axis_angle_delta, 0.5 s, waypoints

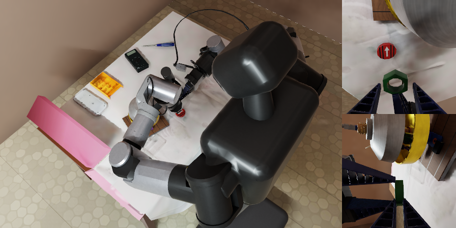R 348 -122 138, 13 93 -34, 12 -35 -93, 11. L 353 -95 143, 13 -35 -93, 95 -23 22, 46. Camera -42 415 1153, 32 -39 -86, -78 -62 -1

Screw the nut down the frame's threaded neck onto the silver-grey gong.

right position: 0.0 0.0 0.0; rotation: -0.89 0.33 -0.31 0.1; gripper: 0.0
left position: 0.0 -0.2 -0.7; rotation: 0.33 -0.12 -0.94 0.3; gripper: 4.3
